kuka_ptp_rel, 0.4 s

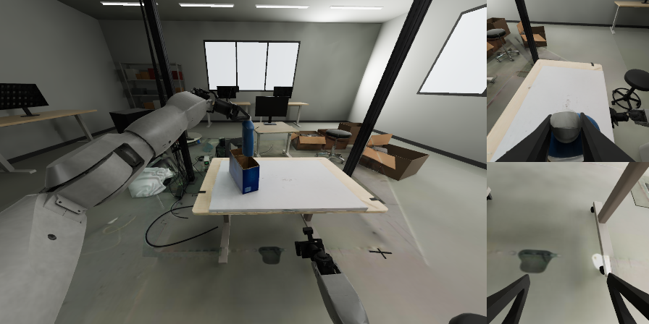R joints 7 -8 0 98 1 -39 0, 593 -279 -226, 80 -7 -60, 2 -99 15, 89. L joints 93 29 -71 -50 58 27 68, 810 47 397, 15 -92 -36, -99 -17 0, 32. Torso joints -625. Base. Camera 148 60 517, 88 0 -48, 0 -100 0

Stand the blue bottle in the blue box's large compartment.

R: GRIP(89.0)
L: PTP_REL {A1 -4.10, A2 1.56, A3 -0.34, A4 -2.69, A5 0.16, A6 -2.44, A7 -2.29}
L: GRIP(18.1)
